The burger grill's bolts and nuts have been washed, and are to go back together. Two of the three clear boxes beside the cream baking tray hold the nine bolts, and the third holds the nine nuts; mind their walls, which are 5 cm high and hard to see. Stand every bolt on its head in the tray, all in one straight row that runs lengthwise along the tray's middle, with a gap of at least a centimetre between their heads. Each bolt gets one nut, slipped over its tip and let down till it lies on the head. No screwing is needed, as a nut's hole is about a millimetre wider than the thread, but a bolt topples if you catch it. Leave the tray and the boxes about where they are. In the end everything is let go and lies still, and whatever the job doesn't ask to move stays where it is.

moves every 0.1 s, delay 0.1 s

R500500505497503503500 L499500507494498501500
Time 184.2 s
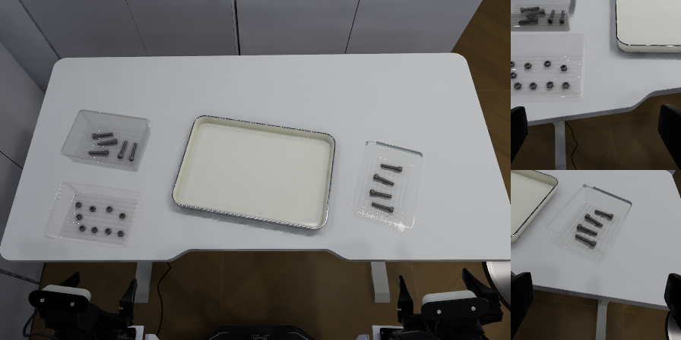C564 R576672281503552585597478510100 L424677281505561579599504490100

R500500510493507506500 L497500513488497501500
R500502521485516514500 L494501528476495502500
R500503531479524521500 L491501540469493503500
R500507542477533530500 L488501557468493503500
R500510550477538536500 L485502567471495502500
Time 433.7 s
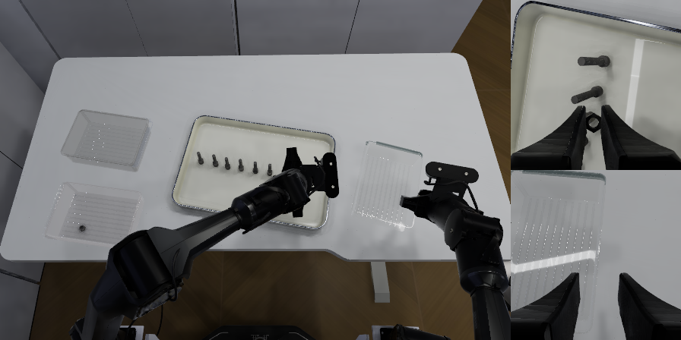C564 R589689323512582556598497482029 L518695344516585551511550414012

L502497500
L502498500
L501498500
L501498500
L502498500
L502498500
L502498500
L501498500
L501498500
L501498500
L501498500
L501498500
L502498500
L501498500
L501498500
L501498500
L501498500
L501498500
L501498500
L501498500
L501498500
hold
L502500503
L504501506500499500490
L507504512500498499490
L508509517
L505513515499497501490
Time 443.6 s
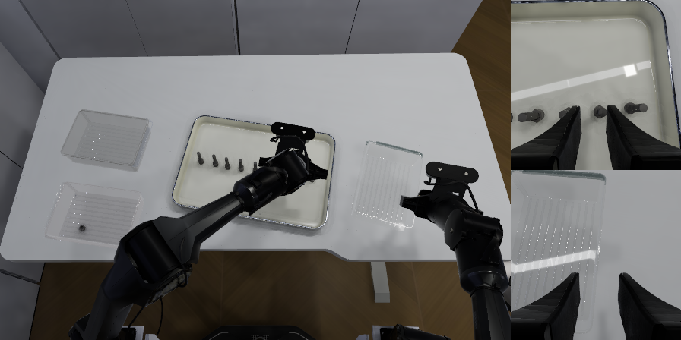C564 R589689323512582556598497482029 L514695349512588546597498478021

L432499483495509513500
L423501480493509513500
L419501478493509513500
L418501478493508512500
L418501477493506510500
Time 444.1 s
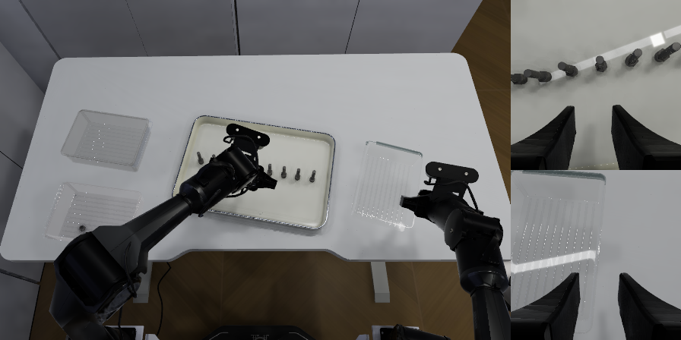C564 R589689323512582556598497482029 L484693343501593537594512468028

L418501477493505509500
L417501476493502507500
L417501475493501506500
L417502475493498505500
L418503475494496504500
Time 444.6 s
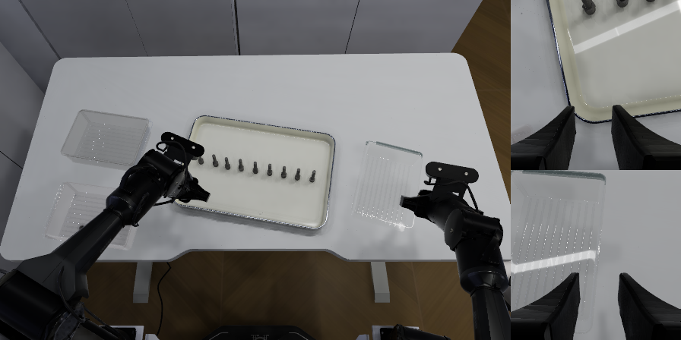C564 R589689323512582556598497482029 L448692335492596528592518466028

L418507475493493503500
L419512474492491502500
L420523474487489501500
L421532473483487499500
L430534478484488496500
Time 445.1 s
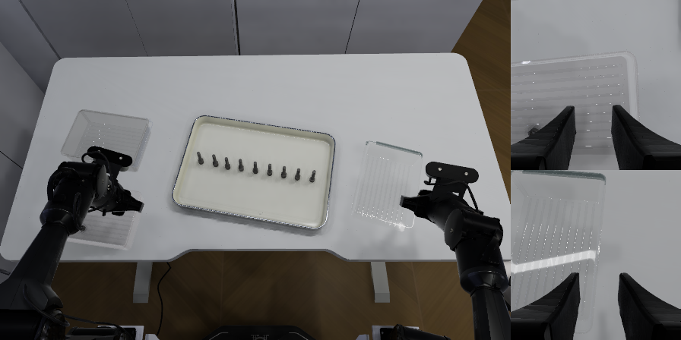C564 R589689323512582556598497482029 L412696327485598515596518479028

L438533481485489494500
L458524487489492494500
L472515492493495494500
L487508495496498496500
L496504497498500497500
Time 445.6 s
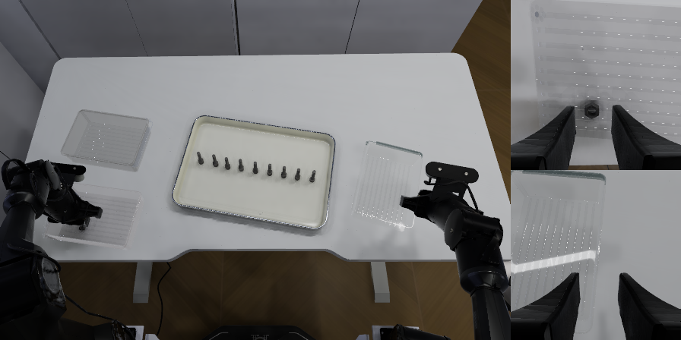C564 R589689323512582556598497482029 L391706322491600497599509493028

L501502498
L502502499
L502502499
L502502499
L502502499
L502502499
L501501499
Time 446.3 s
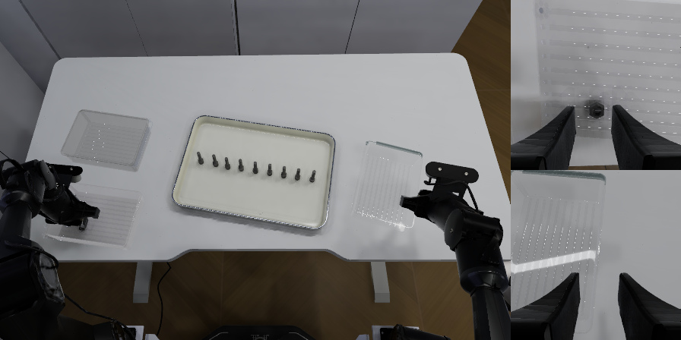C564 R589689323512582556598497482029 L390707321492600497599508493028

hold
hold
hold
L501503499499500500500
L501505499498500499500
L501510498496499498500
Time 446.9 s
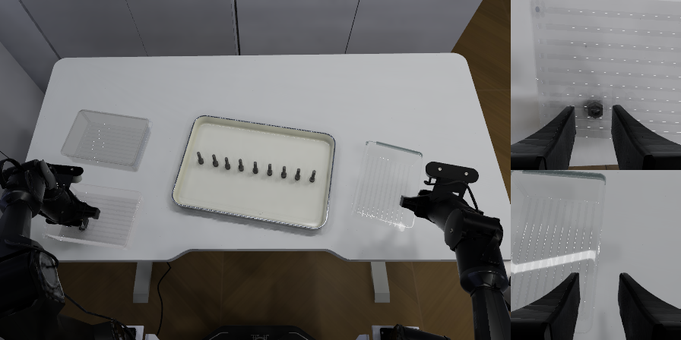C564 R589689323512582556598497482029 L390707321493600496599507492028

L501514498494499497500
L501513499494499497500
L501510499496499497500
L501505499
L501502499
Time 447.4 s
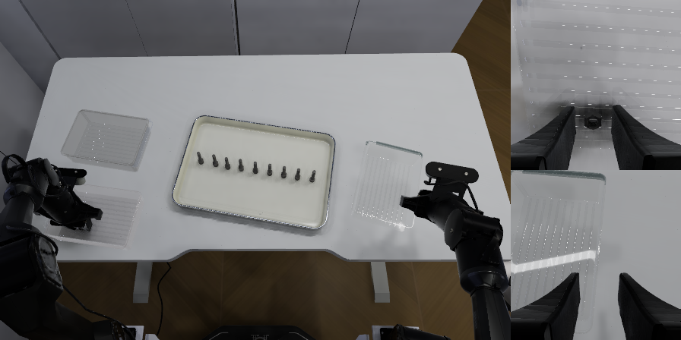C564 R589689323512582556598497482029 L390712321497599489600503493028

hold
hold
L500500499499500500472
L500500499499500500472
L500500499500500500486
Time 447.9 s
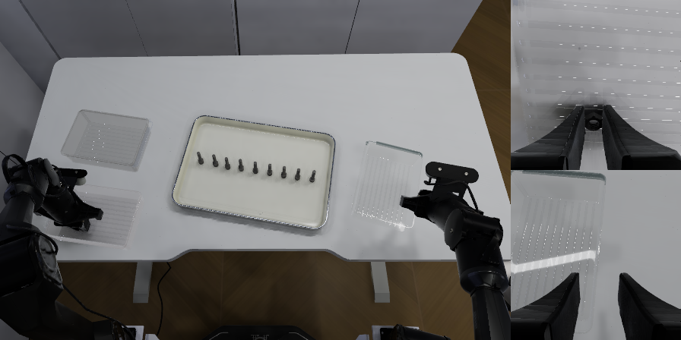C564 R589689323512582556598497482029 L391712321497599488600502493013

L500500500500500500489
L500500500500500501489
L500500500500500501489
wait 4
L504494500501505502490
L509489500503509503490
L523476506507522504490
L534465511511533506490
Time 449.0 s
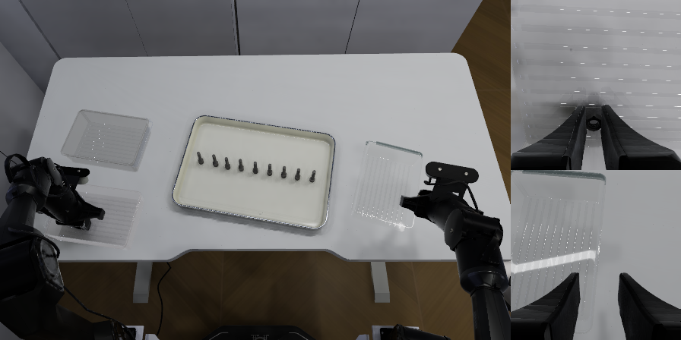C564 R589689323512582556598497482029 L393710321495599491599504488012

L551458521512550507490
L563456527512560507490
L572469529507566507490
L575481530503568507490
L576492529500566508490
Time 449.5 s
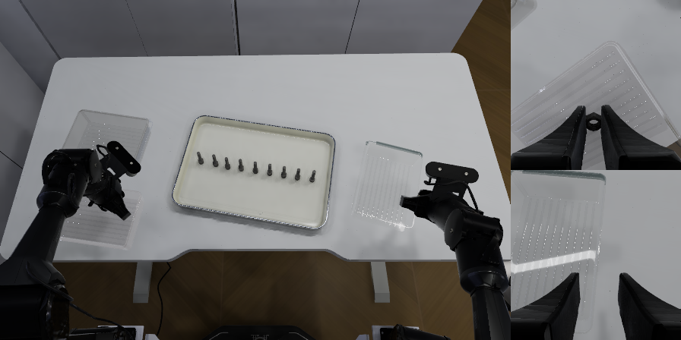C564 R589689323512582556598497482029 L418695333490599513564516425012

L576498528498565509490
L573511528496562510490
L570521529494560512490
L561534525492550511490
L552542520491541510490
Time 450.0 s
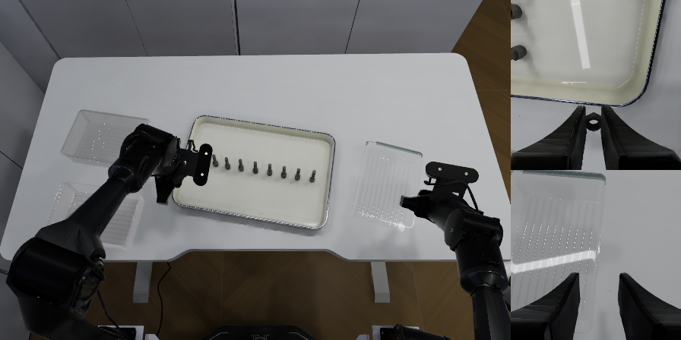C564 R589689323512582556598497482029 L453699346493598517480515403012

L539535510492527505490
L529526502494518502490
L516514499496509501490
L508508499497504500490
L499504501497500500490
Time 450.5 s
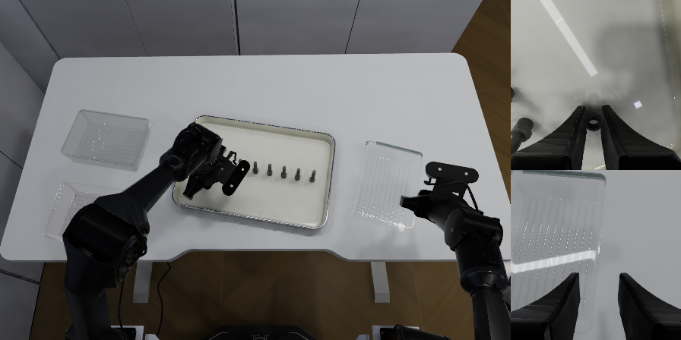C564 R589689323512582556598497482029 L467711349491599511449505414012

L493501503497497500490
L494500502498498500490
L495500501
L498500500499499499514
L499500499499500499511
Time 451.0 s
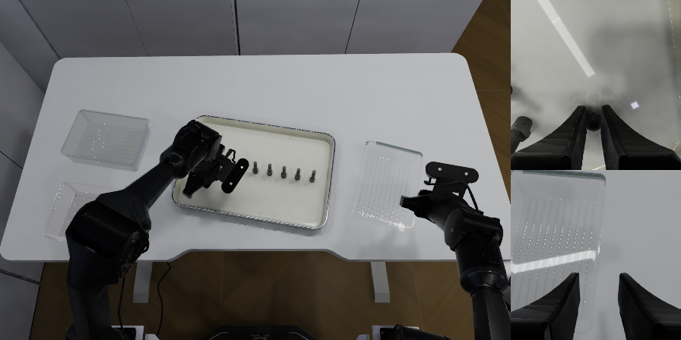C564 R589689323512582556598497482029 L466712350490599509451503413013

L499500499499500499507
hold
hold
hold
hold
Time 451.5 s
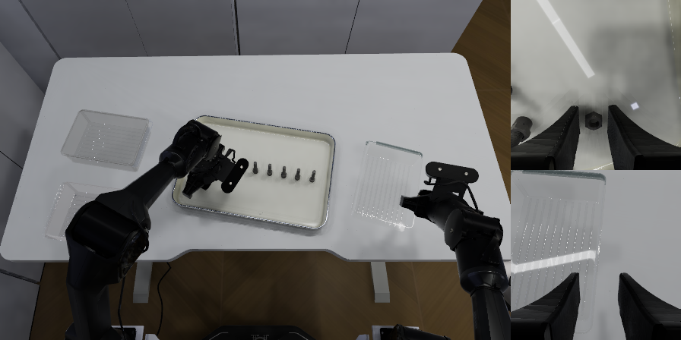C564 R589689323512582556598497482029 L466712350491599509451503413022

hold
hold
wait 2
L500496500501497497500
L500493500502494494500
L501488501504485486500
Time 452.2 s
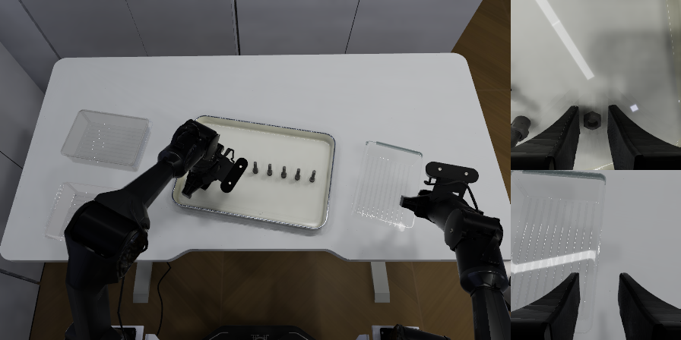C564 R589689323512582556598497482029 L465712350492599508452503412022

L502483503506478480500
L503482506507467473506
L504482507507460469506
L503486507505456468500
L503489508504454469500
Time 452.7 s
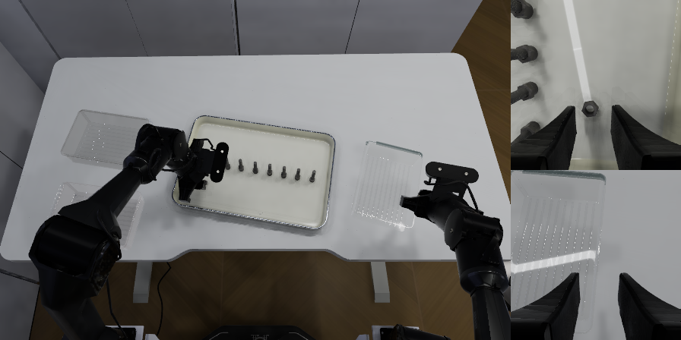C564 R589689323512582556598497482029 L463706349519597514491516402027

L502492509503459473500
L502492509502464478500
L500497508501473485500
L498501506501480490500
L497506504500488495500
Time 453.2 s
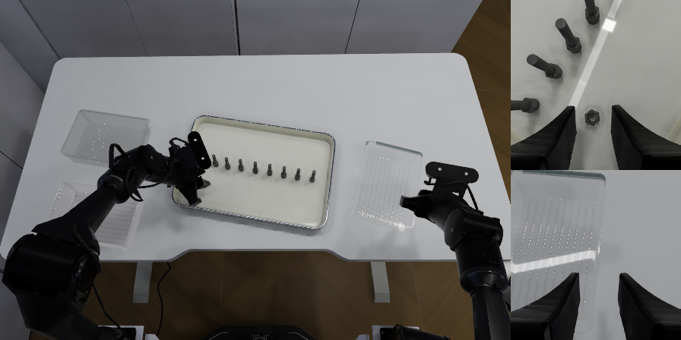C564 R589689323512582556598497482029 L462706349537588529543511411027

L497509503498493498500
L500502505498496498500
L503498506498498498500
L503496506
L503496504
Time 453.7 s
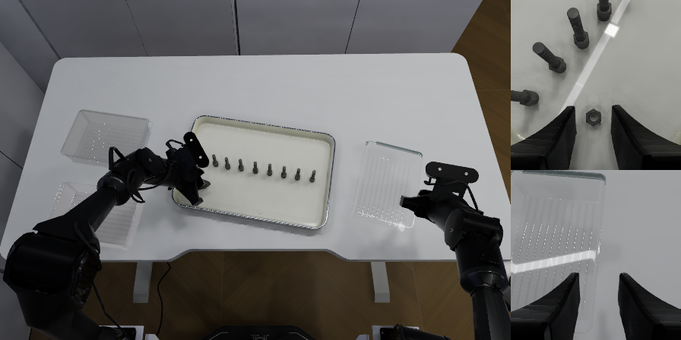C564 R589689323512582556598497482029 L461707349538588529550508414027

L501498503
L501499503
L501499503
L500499503
L500499503
L500500503
L501500503
L501499503
L501499503
L501499503
L501499503
L501499503
L500500502
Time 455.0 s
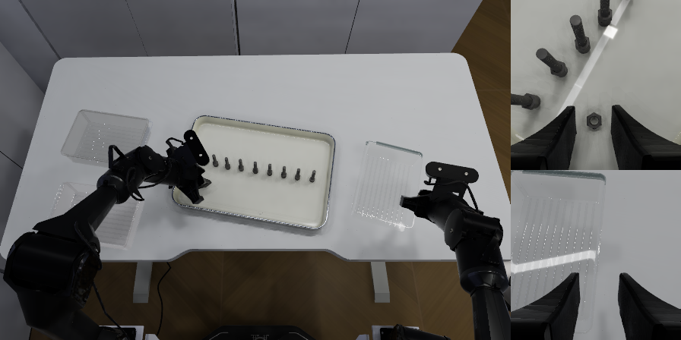C564 R589689323512582556598497482029 L462707350538588529550507414027

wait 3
L500503501
L500505500499500500500
L500510500497500500500
L500514499495500499500
L500513499495500499500
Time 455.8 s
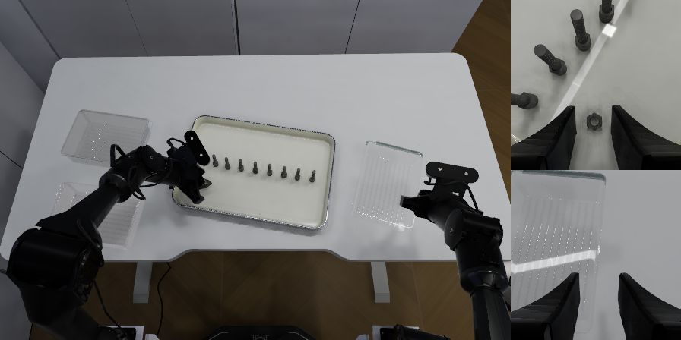C564 R589689323512582556598497482029 L462709350538588527551505414027

L500510499496500499500
L500505499
hold
hold
hold
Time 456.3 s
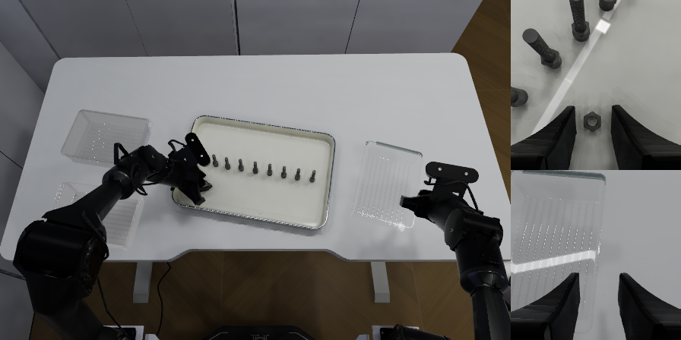C564 R589689323512582556598497482029 L462712350538589524552500415027

L500499500501500500472
L500499500500500500472
L500500500500500500487
L500500500500500500488
L500500500500500500488
L500500500500500500488
L506492499503503501490
L511484497505506502490
L526481495505510505490
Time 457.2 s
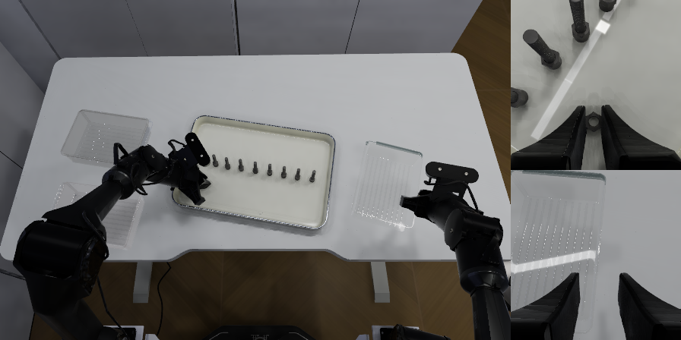C564 R589689323512582556598497482029 L462712350539589524551501414012

L538480494505514508490
L556480492506518512490
L568478491507521515490
L577478490510519516490
L578480490513517517490
